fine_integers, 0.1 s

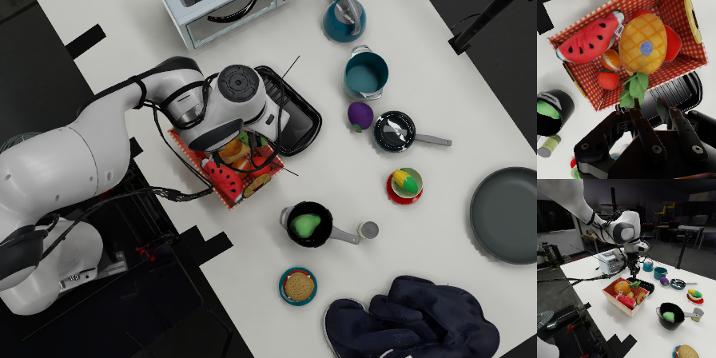R 545 -13 184, 2 -1 -100, 35 94 -1, 32. Camera 440 -251 1375, 6 9 -99, 84 -55 0
54484,-1266,18450,5623,30710,-138,3196

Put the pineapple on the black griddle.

52074,-508,18836,6020,30699,-43,7273
